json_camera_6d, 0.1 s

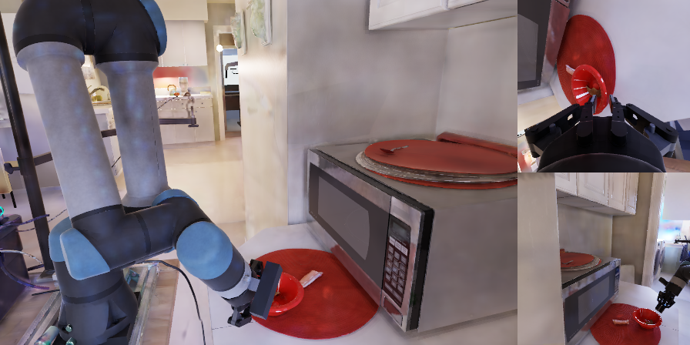R -4 281 693, 28 59 76, -34 80 -50, 27. Camera 552, -2 -95 -30
{"arm": {"position": [-0.004, 0.281, 0.693], "rotation": [0.896, 0.122, -0.427, -0.345, 0.796, -0.497], "gripper": 0.027}}

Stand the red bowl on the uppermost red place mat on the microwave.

{"arm": {"position": [0.002, 0.294, 0.709], "rotation": [0.896, 0.119, -0.428, -0.343, 0.797, -0.497], "gripper": 0.027}}
